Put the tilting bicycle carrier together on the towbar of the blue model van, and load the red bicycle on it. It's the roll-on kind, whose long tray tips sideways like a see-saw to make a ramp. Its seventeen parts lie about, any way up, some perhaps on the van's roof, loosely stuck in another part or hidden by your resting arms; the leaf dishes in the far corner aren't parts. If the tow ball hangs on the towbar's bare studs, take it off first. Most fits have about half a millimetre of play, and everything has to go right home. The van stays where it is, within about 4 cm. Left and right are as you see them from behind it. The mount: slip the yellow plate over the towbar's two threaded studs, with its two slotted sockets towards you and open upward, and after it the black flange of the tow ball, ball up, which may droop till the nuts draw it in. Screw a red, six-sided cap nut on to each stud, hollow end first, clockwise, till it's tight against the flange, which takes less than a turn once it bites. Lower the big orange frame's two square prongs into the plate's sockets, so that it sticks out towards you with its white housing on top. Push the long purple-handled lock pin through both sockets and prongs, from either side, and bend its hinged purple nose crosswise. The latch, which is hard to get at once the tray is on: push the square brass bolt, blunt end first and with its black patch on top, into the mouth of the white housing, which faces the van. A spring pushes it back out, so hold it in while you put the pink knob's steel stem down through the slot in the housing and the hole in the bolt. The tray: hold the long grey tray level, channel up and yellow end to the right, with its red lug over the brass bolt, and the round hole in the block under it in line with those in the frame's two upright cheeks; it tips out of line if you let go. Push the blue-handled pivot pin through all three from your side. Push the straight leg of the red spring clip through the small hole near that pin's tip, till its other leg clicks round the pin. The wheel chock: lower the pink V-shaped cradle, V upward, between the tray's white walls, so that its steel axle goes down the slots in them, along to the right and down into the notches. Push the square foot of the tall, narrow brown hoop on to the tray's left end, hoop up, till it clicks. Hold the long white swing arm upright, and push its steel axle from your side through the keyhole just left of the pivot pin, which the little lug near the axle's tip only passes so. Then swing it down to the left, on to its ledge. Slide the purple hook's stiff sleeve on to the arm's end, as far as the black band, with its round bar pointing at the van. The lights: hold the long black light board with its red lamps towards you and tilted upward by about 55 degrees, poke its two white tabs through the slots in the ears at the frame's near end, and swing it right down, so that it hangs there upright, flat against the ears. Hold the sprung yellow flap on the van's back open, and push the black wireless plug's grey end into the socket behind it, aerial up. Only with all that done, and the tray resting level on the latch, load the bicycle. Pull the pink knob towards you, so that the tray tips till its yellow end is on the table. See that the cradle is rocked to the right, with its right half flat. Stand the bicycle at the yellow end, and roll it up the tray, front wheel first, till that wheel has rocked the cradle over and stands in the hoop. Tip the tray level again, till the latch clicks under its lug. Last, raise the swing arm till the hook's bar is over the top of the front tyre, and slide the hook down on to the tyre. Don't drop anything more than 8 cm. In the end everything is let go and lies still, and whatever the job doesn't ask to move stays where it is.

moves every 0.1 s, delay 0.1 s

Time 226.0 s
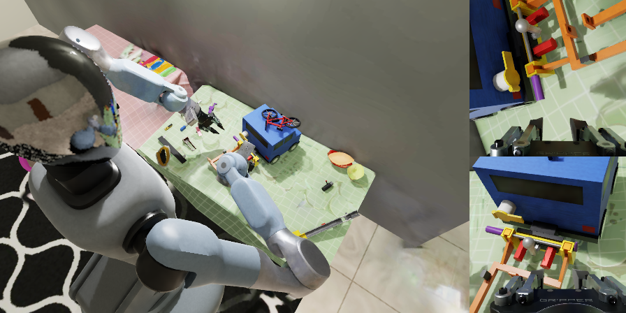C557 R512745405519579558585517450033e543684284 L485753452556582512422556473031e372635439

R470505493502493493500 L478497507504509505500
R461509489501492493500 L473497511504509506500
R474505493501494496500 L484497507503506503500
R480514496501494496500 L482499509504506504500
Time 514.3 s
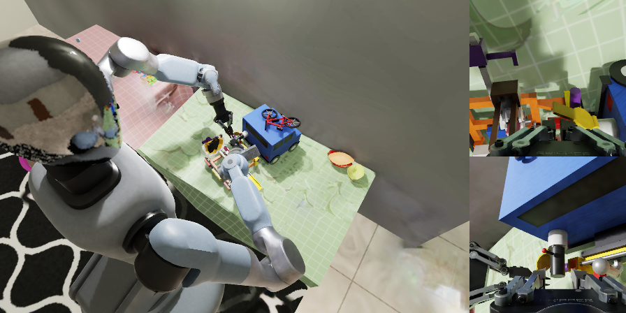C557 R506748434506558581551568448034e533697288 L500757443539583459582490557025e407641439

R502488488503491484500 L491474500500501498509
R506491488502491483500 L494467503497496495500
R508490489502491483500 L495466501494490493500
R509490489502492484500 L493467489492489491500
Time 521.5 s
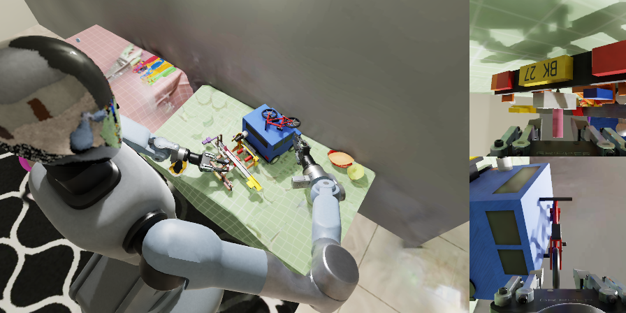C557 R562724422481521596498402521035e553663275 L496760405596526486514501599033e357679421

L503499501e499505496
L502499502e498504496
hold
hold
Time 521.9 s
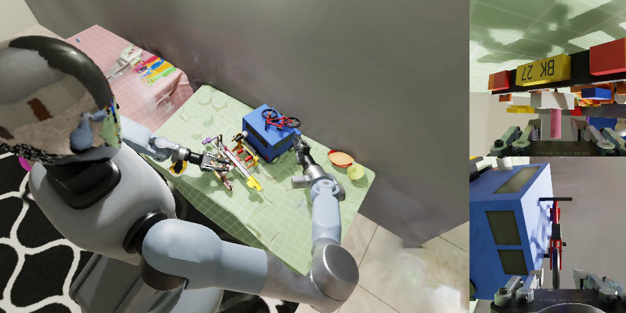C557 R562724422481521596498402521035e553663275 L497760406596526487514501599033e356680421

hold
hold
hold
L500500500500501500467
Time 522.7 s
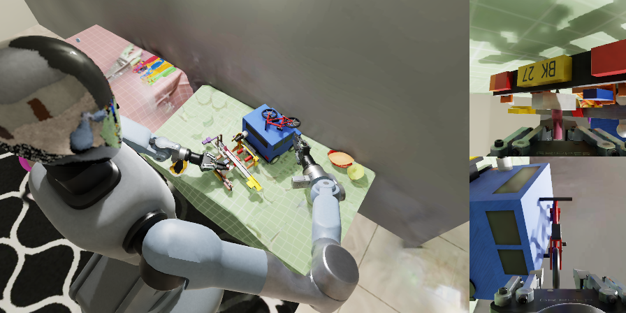C557 R562724422481521596498402521035e553663275 L497760406595526486514501599011e357681421

L500499500500500499490
hold
hold
hold
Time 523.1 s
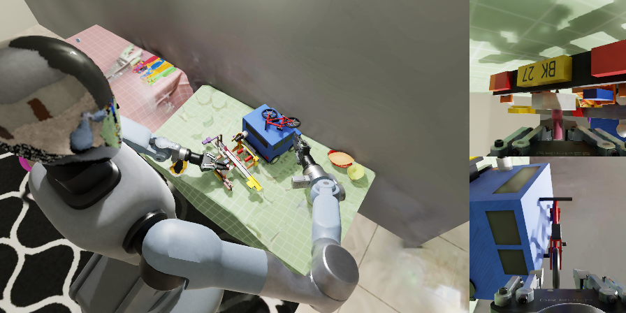C557 R562724422481521596498402521035e553663275 L497760406596526486514501599011e357681420

hold
L499500499
L498500498
L497500497
L495500496
L494501495
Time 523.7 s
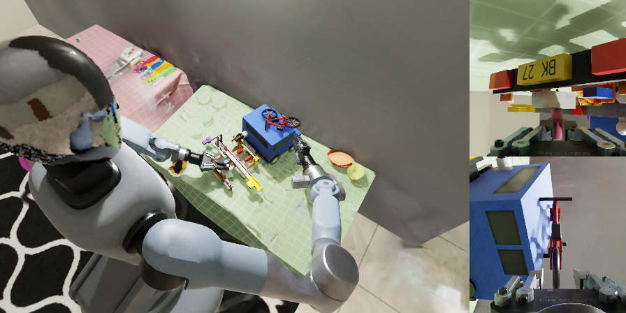C557 R562724422481521596498402521035e553663275 L497759406596525486514501599011e356681420

L493503494
L495503495e494503495
L496504496e495503495
L496504496
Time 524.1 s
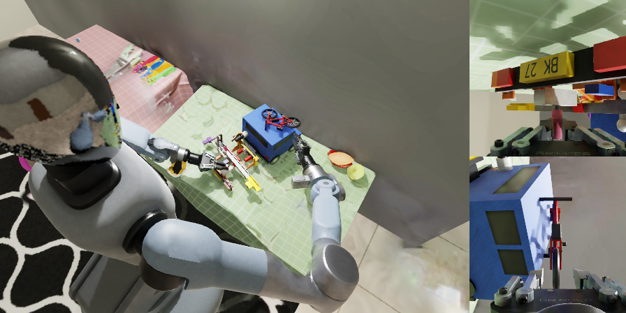C557 R562724422481521596498402521035e553663275 L496759405596524487514500599011e355681420

L497504496
L497503497
L498502498
L498502498
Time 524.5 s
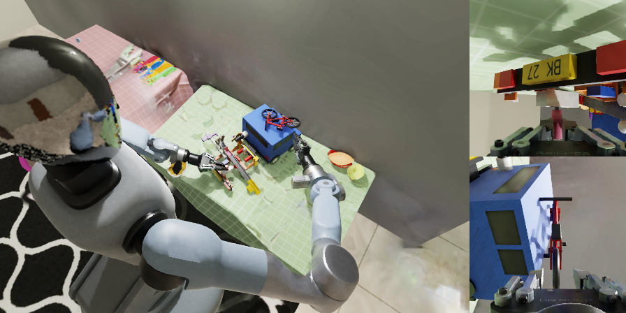C557 R562724422481521596498402521035e553663275 L495760405596525486514501599011e355681419

L499502499
L501501500
L503501502
L505500504
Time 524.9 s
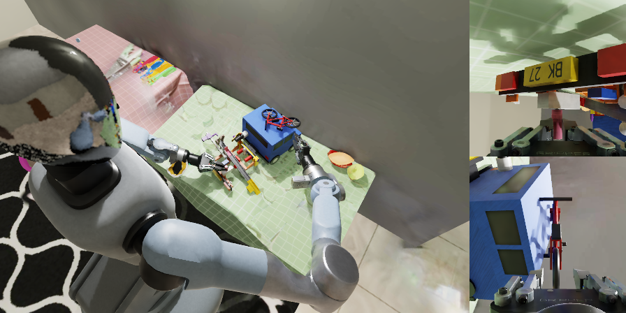C557 R562724422481521596498402521035e553663275 L495760404596526486515501599011e355681419

L506499505
L505499504
L503499502
L503499502
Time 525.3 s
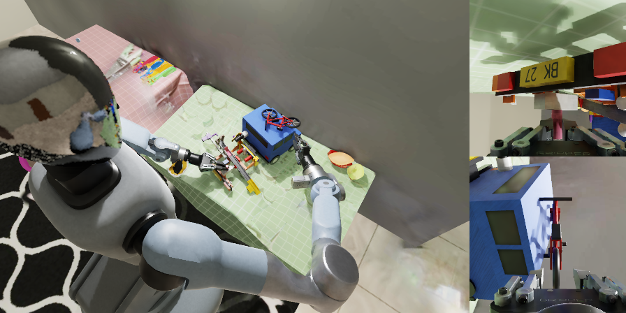C557 R562724422481521596498402521035e553663275 L496760405596526486515501599011e355681419

L503499502
L502499501
hold
hold
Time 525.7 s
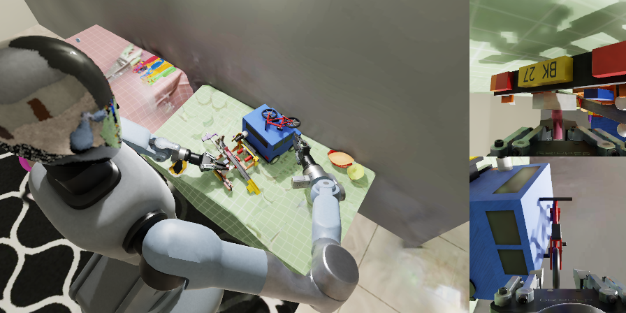C557 R562724422481521596498402521035e553663275 L496760405596526486514501599011e356682419

L501499501500500500514
L501499501500500500510
L500499500500500500507
hold
hold
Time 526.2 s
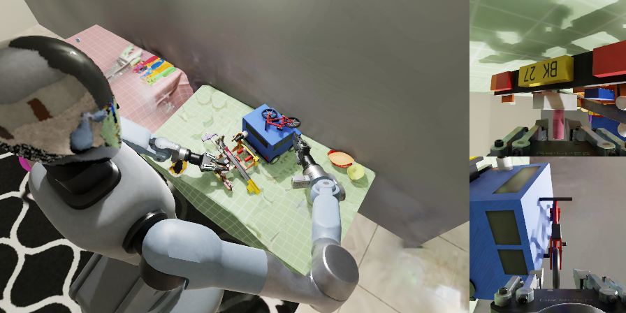C557 R562724422481521596498402521035e553663275 L497760405596526486515501599019e356682419

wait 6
R488502508
R477503517
R476502513
R479503510
R483504511
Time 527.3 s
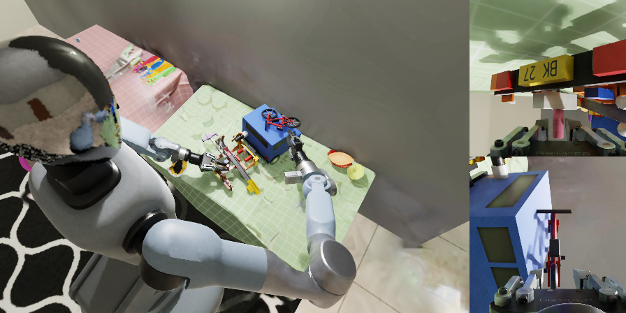C557 R555725428482521596498402521035e552665278 L497760405596526486515501599019e356682419

R478503512
R486502506
R492503506499499501500
R495504509
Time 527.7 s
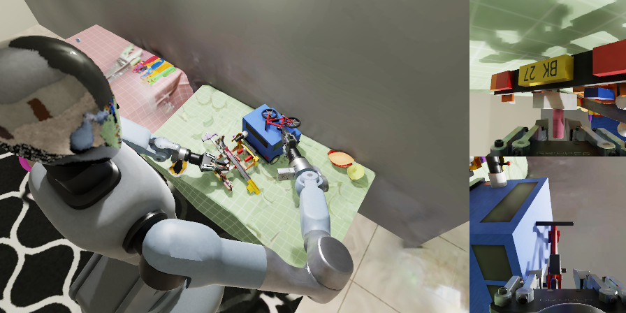C557 R550726431481521596498402521035e552666280 L497760405596526486514501599019e356682419

R496502510
R499501505e498506502
R500501504e498506501
R500502504
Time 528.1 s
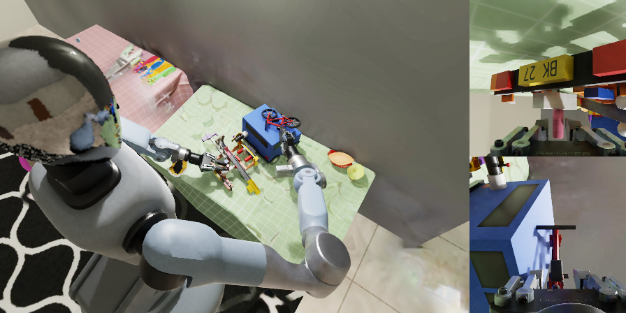C557 R549726435481521596498402521035e552668283 L497760405596526486514501599019e356682419

R499502505
R499502505
R499501506
R499501505
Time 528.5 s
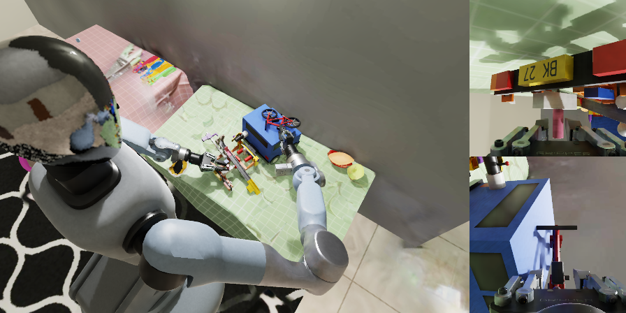C557 R548727437480521596498402522035e551669285 L497760405596526486514501599019e356682419

R500500502
hold
hold
hold
R501500500500500500465
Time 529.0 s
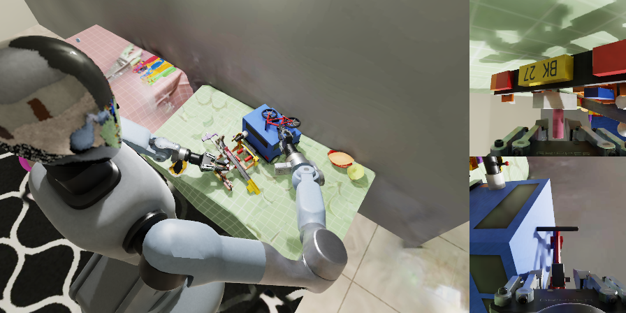C557 R548727437480521596498402522035e551669285 L497760405596526486514501599019e356682419

R501500500500500500465
R501500500500500500476
R500500500500500500487
R500500500500500500487
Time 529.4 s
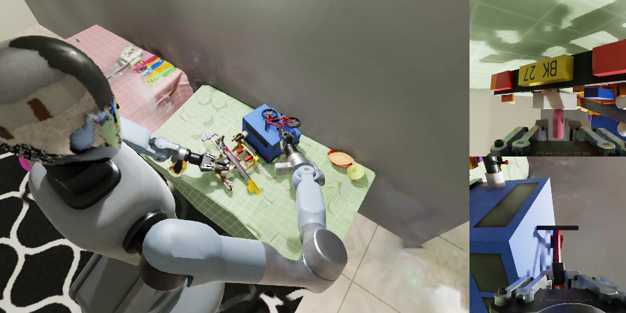C557 R548727437480521596498402522014e551668285 L497760405596526486514501599019e355681419

R500500500500500500487
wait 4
R500490500 L493498501
R500480500 L486496502
R508477490500500501490 L485497502
R515480479500500502490 L487497499
R521485473499501502490 L488497498
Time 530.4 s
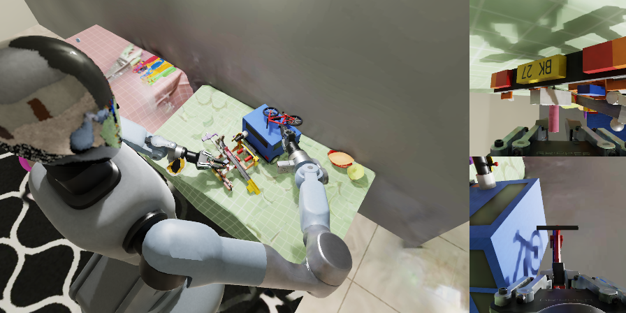C557 R552721432480523595500403523014e552665280 L492758407596526486514500599019e352678419

R512489484 L492499498
R510490484498501502490 L490490500500497501500e485493494
R512491477496501505490 L485480502500493502500e477485493
R519488471496502505490e498491473 L482475502499492502500
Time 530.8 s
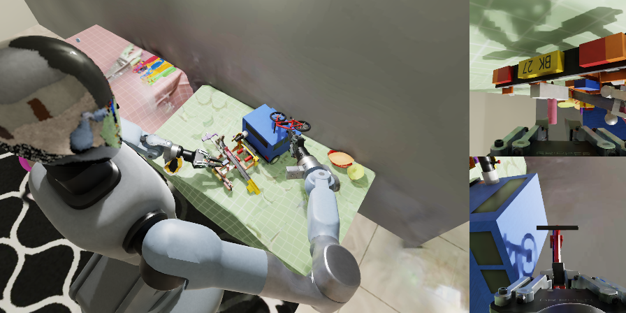C557 R558718423481526595505404527014e553661272 L487754409596528492508500600019e347674418

R511491483498501503490e498497483 L490483497499496501500
R507495482497501505490 L491483499500495501500
R508498473494502508490 L487479504500492501500
R516496467493503507490 L485475504500491502500
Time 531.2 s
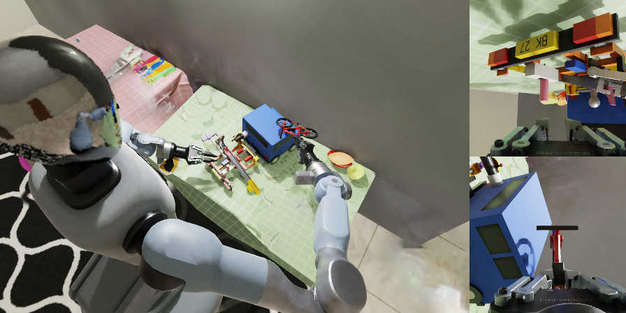C557 R564717413482531593513407534014e552657264 L482746411596529502498500600019e340667417

R511498468492503509490 L492486500499495501500
R507502469490503510490 L499494495
R504503476493502507490 L500500497
R502504477493503509490 L500501497
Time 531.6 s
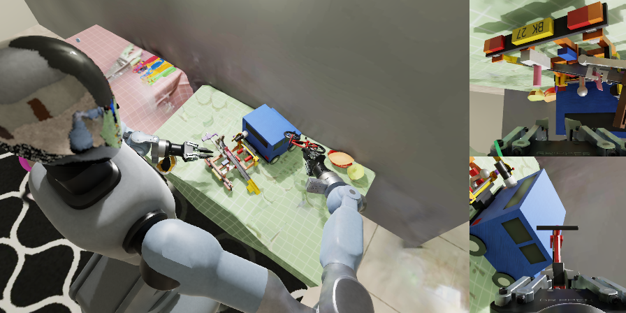C557 R569717400482540590526414544014e551652255 L480742412595530507493500600019e337663417

R499509471489504512490 L500501498
R499512469488505512490 L500501498
R496512472488504513490
R492516474488504513490
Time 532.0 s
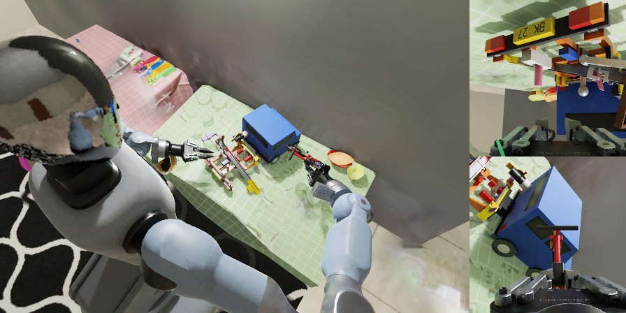C557 R568723388478552583545430556014e549649249 L480742411595530506493501600019e337663417

R493516476488505512490e496501491
R489517477488504513490e496503493
R487517479489504513490
R487518480488505513490
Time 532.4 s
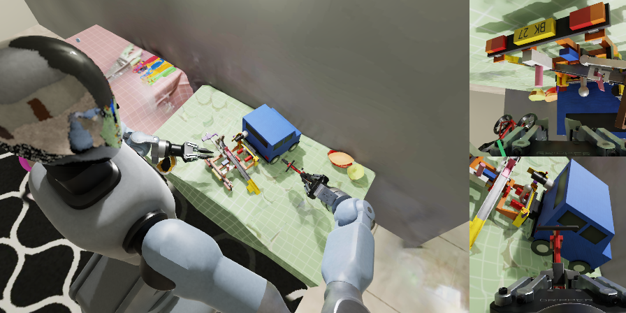C557 R564730378473561574560451563014e548649247 L480743411595530506493501600019e337663417

R486520480488505513490
R482521481488504513490
R482522482487505513490
R481522484487505513490
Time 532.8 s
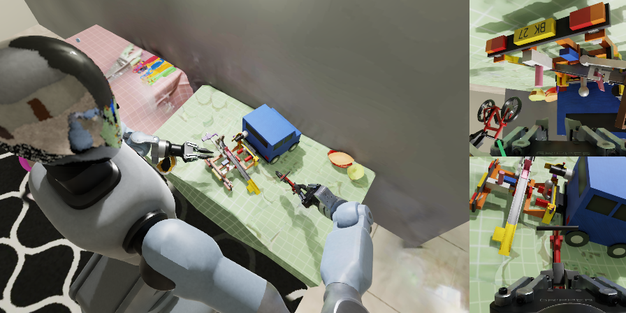C557 R558738370466569564573476564014e548649247 L480743411595530506493501600019e337663417

R480521485488504512490
R488514490493502507490
R490511493497501504490
R489512493497502504490
